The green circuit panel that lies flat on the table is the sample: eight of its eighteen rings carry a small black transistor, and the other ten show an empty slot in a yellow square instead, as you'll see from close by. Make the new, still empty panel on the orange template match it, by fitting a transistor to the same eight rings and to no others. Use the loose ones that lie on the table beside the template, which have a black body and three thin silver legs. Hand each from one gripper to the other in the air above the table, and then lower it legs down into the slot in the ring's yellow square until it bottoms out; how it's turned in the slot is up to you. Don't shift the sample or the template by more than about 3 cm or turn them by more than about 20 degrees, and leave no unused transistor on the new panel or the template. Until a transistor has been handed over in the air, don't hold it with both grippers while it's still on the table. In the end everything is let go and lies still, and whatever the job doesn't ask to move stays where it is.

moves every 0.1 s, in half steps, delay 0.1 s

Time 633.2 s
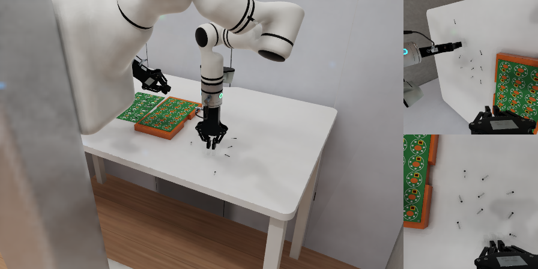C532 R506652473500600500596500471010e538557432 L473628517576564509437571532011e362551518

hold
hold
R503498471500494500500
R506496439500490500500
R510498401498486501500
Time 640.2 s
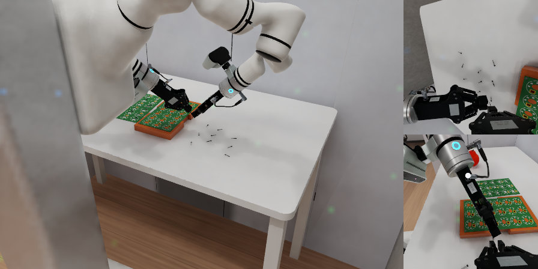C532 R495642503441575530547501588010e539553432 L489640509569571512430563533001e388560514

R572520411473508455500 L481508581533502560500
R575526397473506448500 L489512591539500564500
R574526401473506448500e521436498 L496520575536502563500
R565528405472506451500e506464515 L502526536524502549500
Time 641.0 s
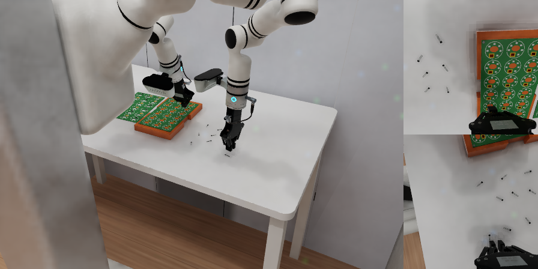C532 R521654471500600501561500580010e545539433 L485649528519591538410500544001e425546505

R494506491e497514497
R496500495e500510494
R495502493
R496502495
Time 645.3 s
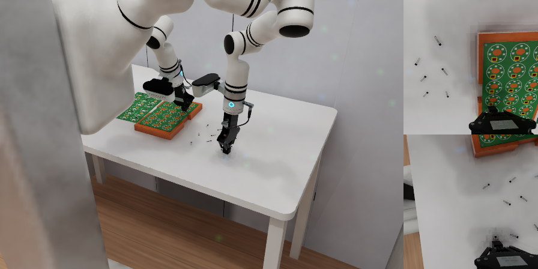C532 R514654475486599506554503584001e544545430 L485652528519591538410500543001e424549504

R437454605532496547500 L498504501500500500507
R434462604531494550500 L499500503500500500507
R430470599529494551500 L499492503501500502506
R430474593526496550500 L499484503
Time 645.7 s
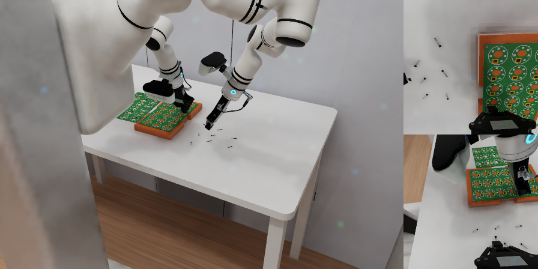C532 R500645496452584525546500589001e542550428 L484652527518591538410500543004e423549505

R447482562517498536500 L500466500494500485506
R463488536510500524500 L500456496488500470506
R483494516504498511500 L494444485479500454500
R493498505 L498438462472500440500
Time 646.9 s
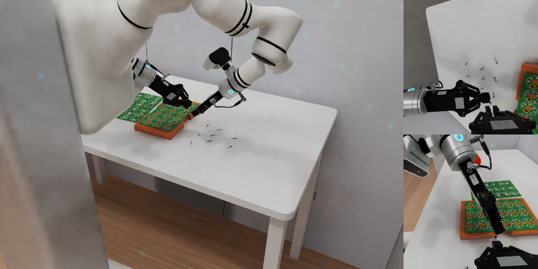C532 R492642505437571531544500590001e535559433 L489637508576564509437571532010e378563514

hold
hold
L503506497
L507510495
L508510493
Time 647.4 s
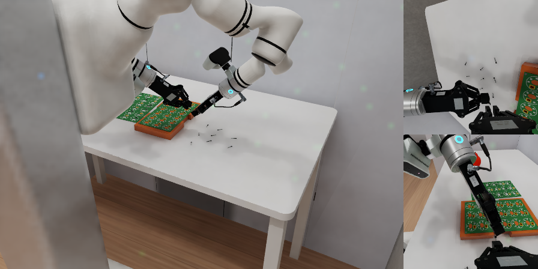C532 R492642505437571531544500590001e535559433 L490638508576564509437571532010e379564513

L508510493
L507506495
L503504497
L502500499500500500495
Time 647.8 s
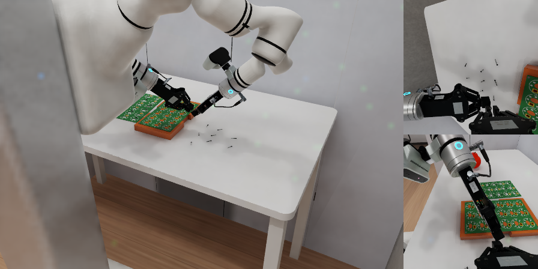C532 R492642505437571531544500590001e535559433 L491639507576564509437571532010e380565512

L502500499500500500495
L500500500500500500495
hold
hold
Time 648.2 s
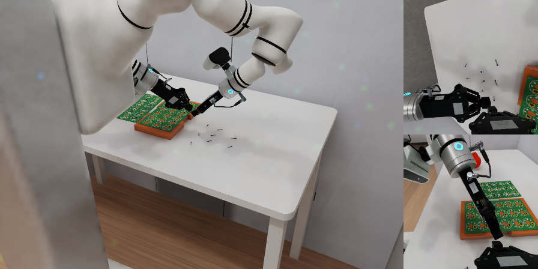C532 R492642505437571531544500590001e536559433 L491639507576564509437571532001e380565512

hold
R501500502500500500514
R503500501500500500508
R504500499498508501505 L491496510506500515500
R503500497496512500500 L480492519513498527500
R511500491487528499500 L473498539525500546500
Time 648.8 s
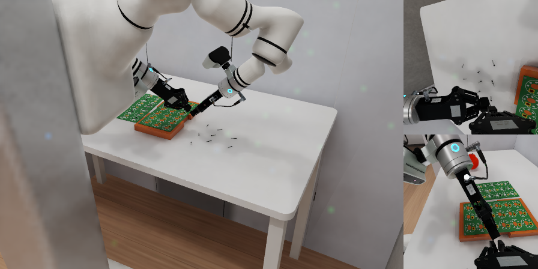C532 R492641506439571534552504585010e537558429 L488640509566574514427559535001e390558515

R517500489480544499500 L463514552532500563500
R520504479474558500500 L472520554535502566500
R520510475470568499500 L480528542534502564500
R520512475473562496500 L490528517525502550500
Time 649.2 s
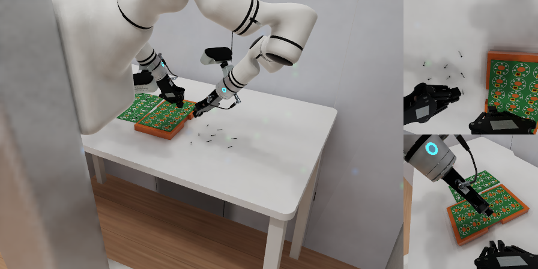C532 R496644502456580542584520551010e542552423 L480645521528590533410512542001e411548515

R510504483483538496500e517468493 L501514493512502523500
R506502487486532497500e506484500 L504514488507502517500
R504504490485536500500 L497510499505500513500
R501508480480540499500 L501508493
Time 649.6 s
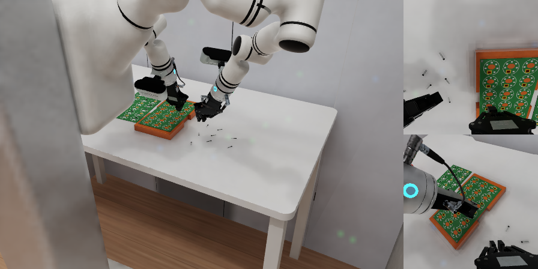C532 R499645499469586542595524520010e544549422 L481648520518591538410500543001e422547507

R504504490485534500500 L500504496
R502510484478544500500 L500506500
R506518478468568502500 L500506500
R500522474466574501500
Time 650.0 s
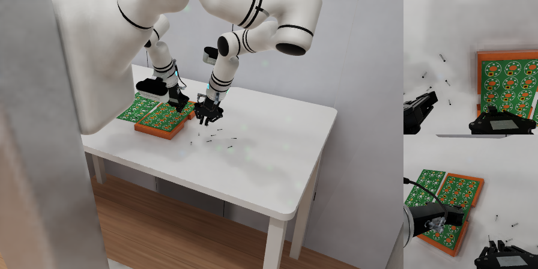C532 R501647497483592536595525482010e542552425 L481649520518591538410500543001e423547506

R498522475466574501500
R498520479464574502500
R500520483466570501500
R500520483468566500500
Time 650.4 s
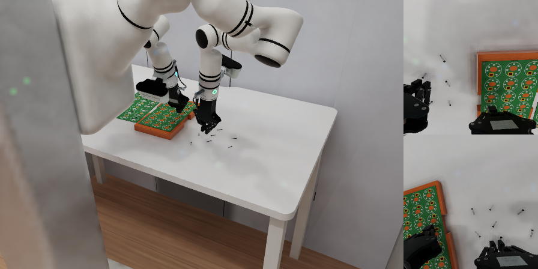C532 R502651492498598517569514429010e534560434 L481649520518591538410500543001e423547506

R498518486472554500500
R499516492477546501500
R499510496486530502500
R497506499492516501500
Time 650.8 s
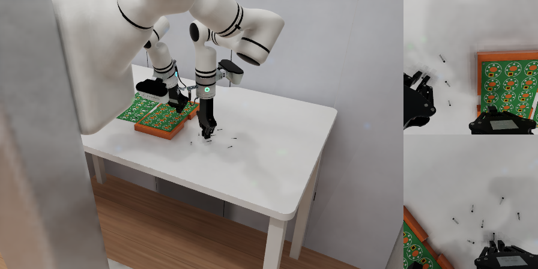C532 R502654490500600502542502409010e528562442 L481649520518591538410500543001e423547506

R499504498496506500500
hold
hold
hold
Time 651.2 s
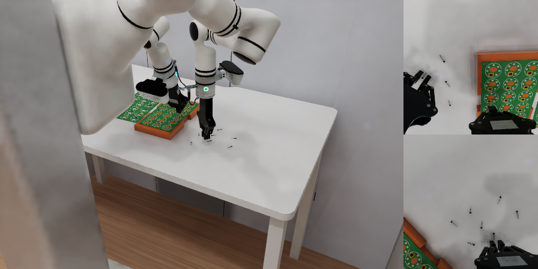C532 R502654490500600500539500408010e527563444 L481649520518591538410500543001e423548506

hold
R500510500500504500500 L500502500
R502520499500508500500 L500506500
R500522500500506500500 L500506500
R499518498
R500512500
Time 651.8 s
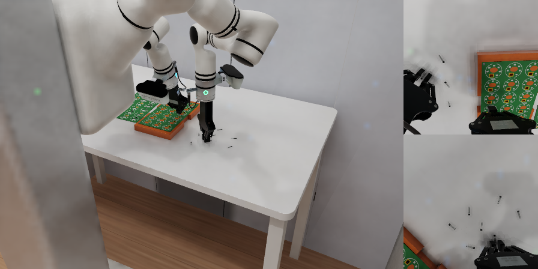C532 R502657490500600500536500407010e526564444 L481650520518591538410500543001e423548506

R502510499
R502508499
R499506498
R500506500 L500502500
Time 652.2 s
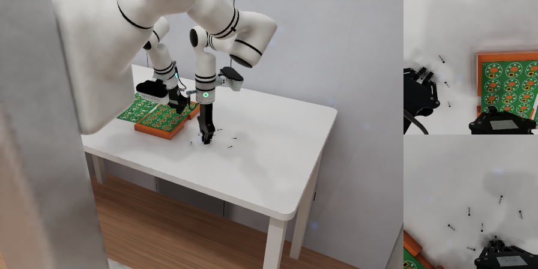C532 R502659490500600500536500407009e525564444 L481650520518591538410500543001e423548505

R499506498 L500504500
R501506497500500500495 L500506500
R501504497500500500495 L500504500
R501504497500500500495
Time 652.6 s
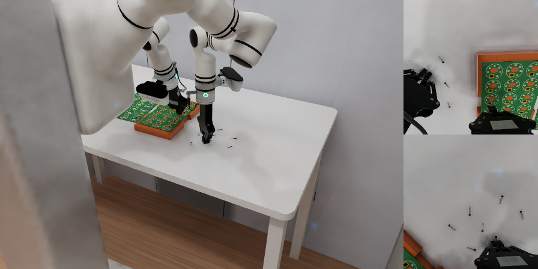C532 R502659490500600500536500407002e525565444 L481651520518591538410500543001e423548505

hold
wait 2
R500500500503494501504 L500506500
R500496500506488500500 L500512500
R501488502514470498500 L499512498
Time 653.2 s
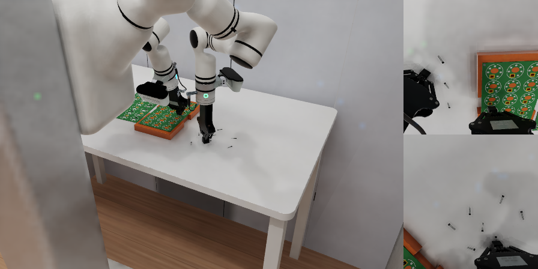C532 R502659490500600502540502408001e527564441 L481652520518591538410500543001e423549505

R500480504521454498500 L499508498
R499474509528440500500 L499504498500500500507
R497472514534430499500 L500500500500500500507
R496472517536424498500 L500490500500500500506
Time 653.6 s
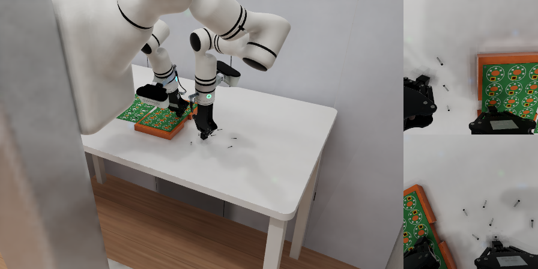C532 R501654492496598520575517436001e533561433 L481653520518591538410499543003e423549505

R494472517536422498500 L500482500
R494474522538422498500 L503470501494500485506
R496476521536424498500 L504460500486498471506
R494478524536424498500 L507448495477498453505
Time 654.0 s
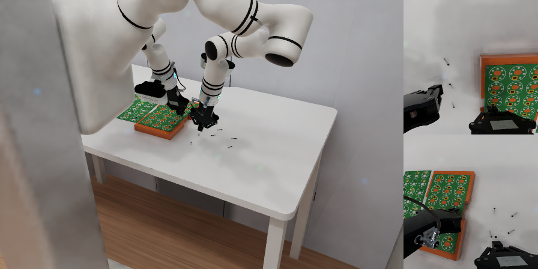C532 R496649496477590538596526495001e541553425 L482648517527591532411511544008e415549510

R504478531538426498500 L514436486472498440500e345520571
R511484528529442497500 L515446472469500435500e331552536
R514484529526454496500 L503478490482496462500
R505484528527448498500e483548474 L504486477481498464500
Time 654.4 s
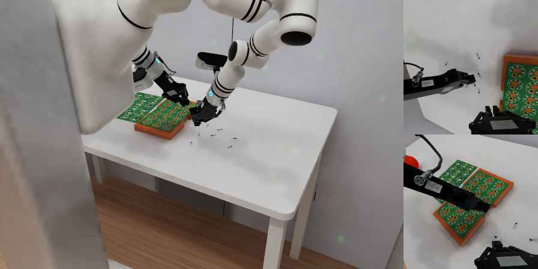C532 R495646500461582542588520543001e544548425 L486638512560578517423551539010e392553519

R496490517520462503500 L513484480486498471500
R488490513519456505500 L503502486487498477500
R484488515525440503500 L513508490486498476500
R488488518523448504500 L509508490490498485500
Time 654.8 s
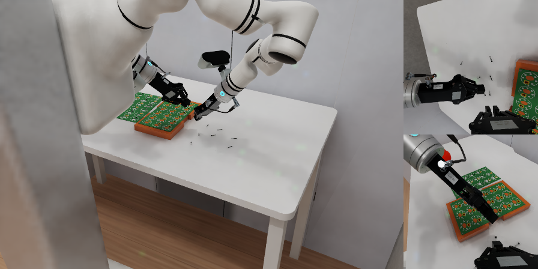C532 R494643504444574537560507579001e539556426 L489637508575565510436570533010e381561515

R488490513519458503500 L500504496496498495500
R490494508512472502500 L504496499
R493494509507486501500 L503498501
R497496503503494501500
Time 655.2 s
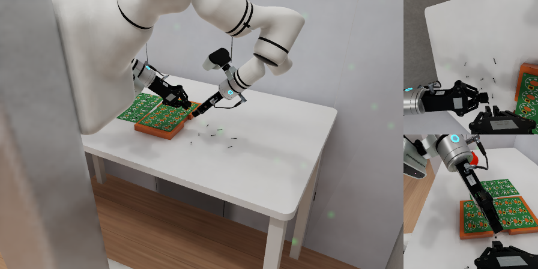C532 R492642505437571532545500589001e536559432 L489637508576564509437571532010e378563513

hold
hold
hold
hold
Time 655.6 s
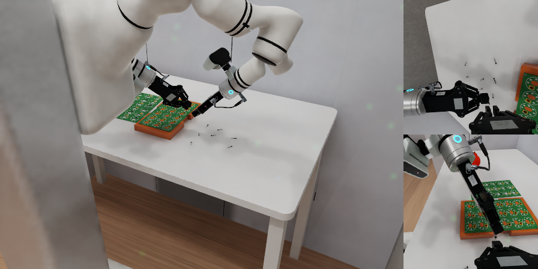C532 R492642505437571532545500589001e536559433 L489637508576564509437571532010e379564513

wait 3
L504504499
L509508494
L510510494
L510510494
L507506495
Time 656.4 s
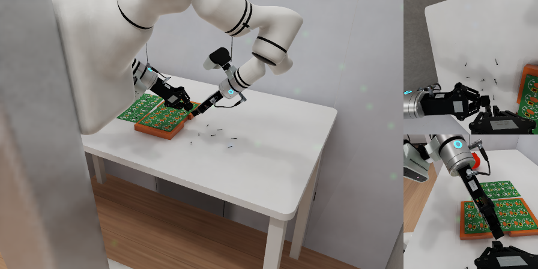C532 R492642505437571532545500589001e536559433 L491639507576564509437571531010e380565512

L505502496
L502500499500500500495
L500500500500500500495
L502500499500500500495
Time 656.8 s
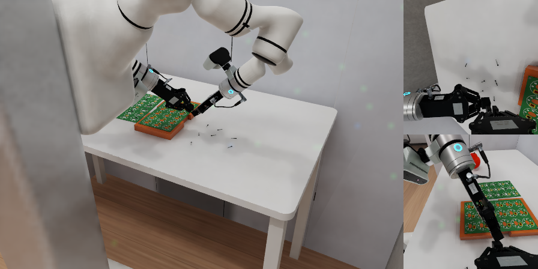C532 R492642505436571531545500589001e536559433 L492639507576564509437571531002e380565512

hold
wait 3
R500500500500500500514
R500500500500500500508
R512500497500490489505 L486496502508500514500
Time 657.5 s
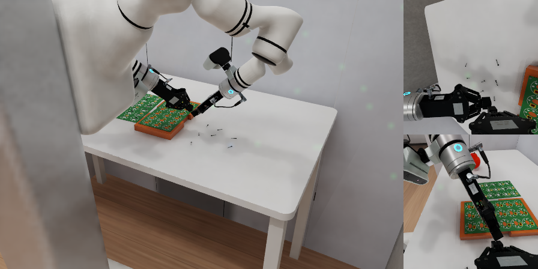C532 R492642505437571532545500589010e536558435 L492639507576564509437571531001e382564513

R524498495498482479500 L469492504514500529500
R549506500497464460500 L450500499525502546500
R566520504495450446500 L435512498534500562500
R573528516497446439500 L438524486533502566500
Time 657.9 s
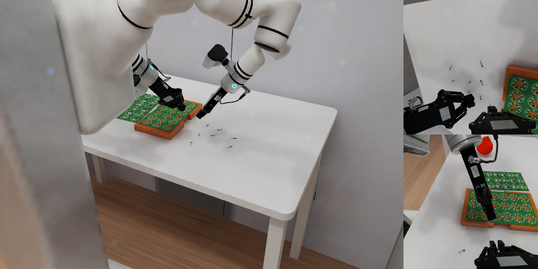C532 R501644505451586516522494597010e535552443 L481642508552583522417542538001e395558515

R569532517497446439500 L450530477532504565500
R560536515496446441500 L470530484526502550500
R552536516494448442500 L492524480516502535500
R531530513496462458500 L500518489507502517500
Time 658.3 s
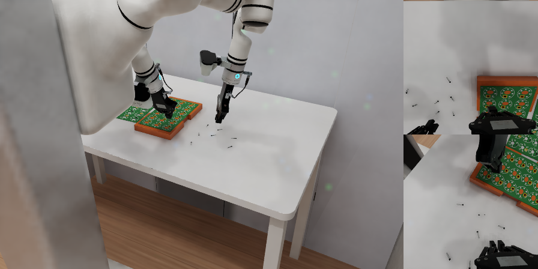C532 R515651507489599501482497598010e527546457 L473647506520590538409502542001e416554507

R510522509498474475500e464512523 L501512491502502506500
R507514501499488487500 L499506498
R496506500
R499500498
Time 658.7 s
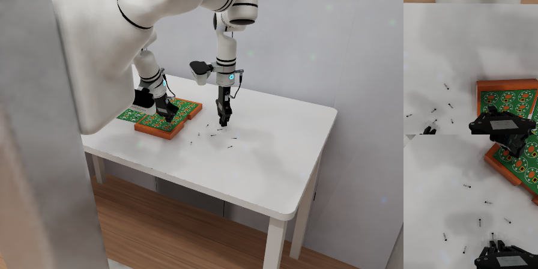C532 R516654509500600500470500595010e522547462 L473649505518591538410500543001e420555504

hold
hold
R504500499
R504500499
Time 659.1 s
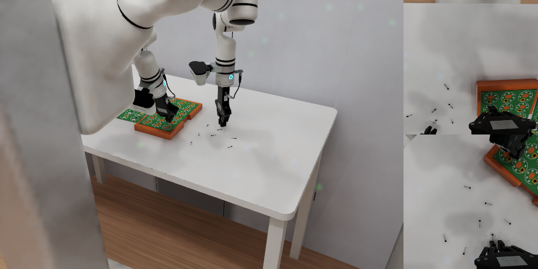C532 R516654509500600500470500595010e522548462 L473649505518591539410499543001e420555504

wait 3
R502510499 L500504500
R502520499500496500500 L500506500
R497522499 L500506500
R496518500
R496512501
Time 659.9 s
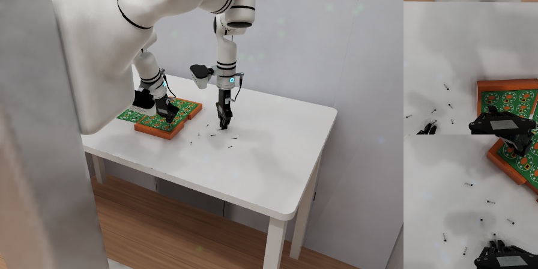C532 R517657508500600500469500595010e520549462 L474650505518590539410499543001e420555503

R498510501
R496508501 Le507488501
R496508501 Le508488503
R496506501 L503498503
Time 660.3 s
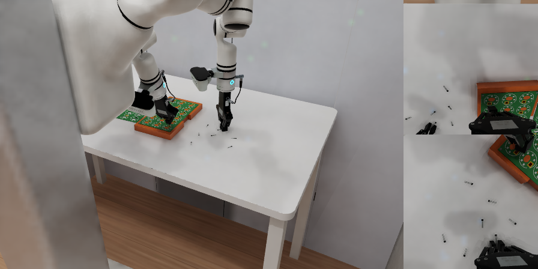C532 R517659508500600500469500595009e519550462 L473650505518591538410499544001e421554503

R496506500 L501502504
R496506500500500500495 L499504503
R496504500500500500495 L499504498
R497504497500500500495
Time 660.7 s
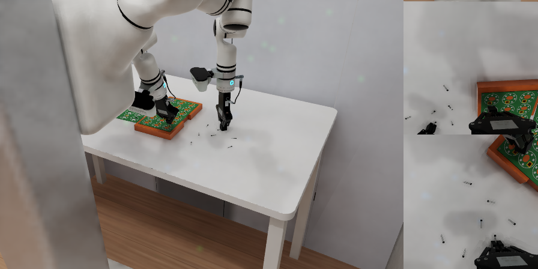C532 R517659509500600500469500595001e519550462 L473651505518590539410499544001e421554503

hold
hold
hold
R497502499498500501504
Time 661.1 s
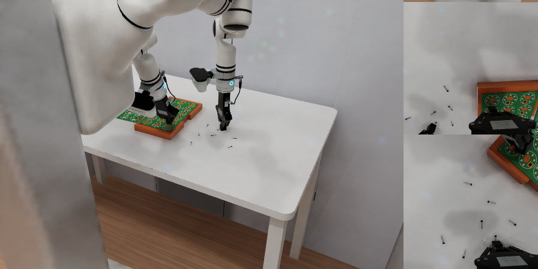C532 R517659509500600501469500595001e520550462 L473651505518590539410499543001e421554503

R496488500500510511500 L500506500
R491476499502518521500 L500510500
R473458496502536538500 L500510500
R451448492504550552500 L500508500
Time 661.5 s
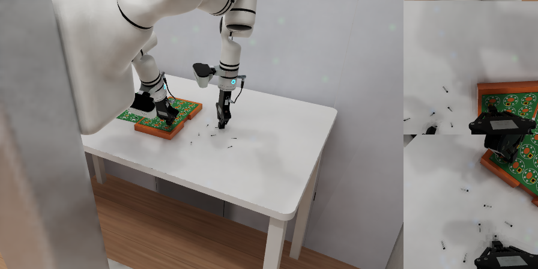C532 R513655508485599502483495598001e524550458 L473652505518590539410499543001e421555503

R440450490504556559500 L500504500500500500507
R439456488504556559500 L499500498500500500507
R435462489504554559500 L500490500500500500506
R438466490505552556500 L500482500
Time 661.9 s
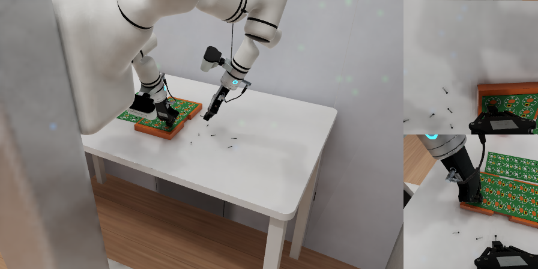C532 R499646506449584518525494597001e533554444 L473652505518591539410499543004e420554504

R457476494504540542500 L503468503492500486506
R475484497502526527500e495536450 L507460506486500471506
R489490504503512512500e494522479 L520448522479500453500
R492496501502502506500 L537438528472500440500
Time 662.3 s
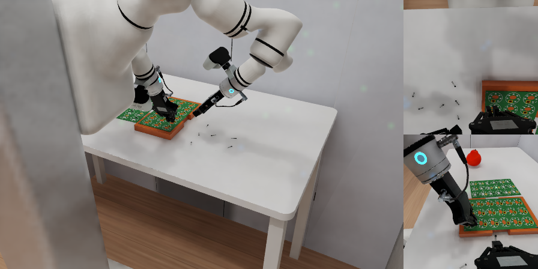C532 R493642505437571531544500590001e535561433 L479643503542587526415529543009e405554513

R494498502 L547448537469498435500
L552462537468496437500
R499498503 L537486522474498452500
L522506511482498466500e427556463
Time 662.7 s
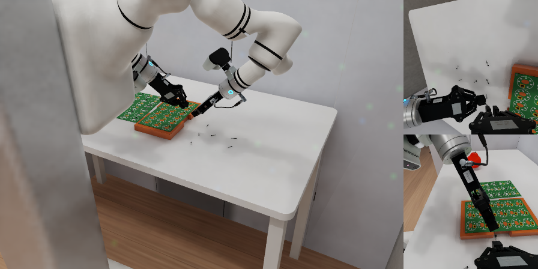C532 R492642505437571531544500590001e534561432 L489636508571569511432565535009e386557518

L506510500491498484500
R499498503 L500506496496498495500
R499498503
L503498501
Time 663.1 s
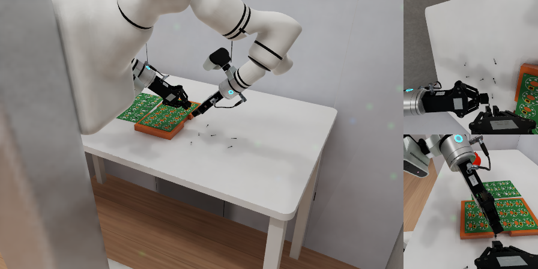C532 R492642505437571532544500590001e534561432 L489637508576564509436571531009e379563514

L501498504
L503496501
L503496501
L501496502
hold
L501498502
L501498504
L501498504
L501498504
L504500500
L508504499
L511506496
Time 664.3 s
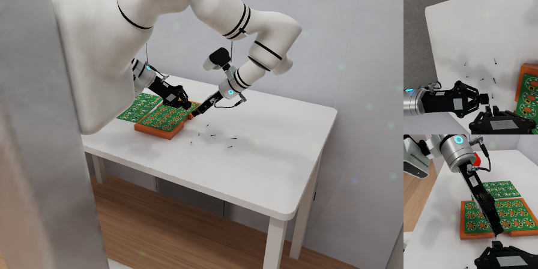C532 R492642505437571532544500590001e534561432 L490638508576564509436571531009e379563514

L510506494
L507502495
L504500499
L503498501500500500495
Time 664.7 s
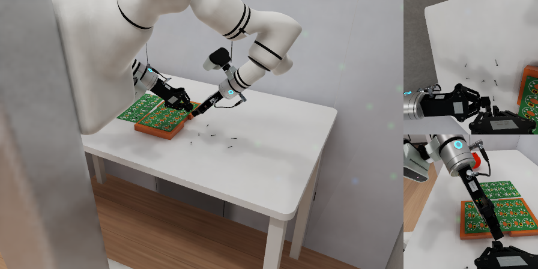C532 R492642505437571532544500590001e534561432 L491639507576564509437571531009e380564513

L503498501500500500495
L503498501500500500495
hold
hold
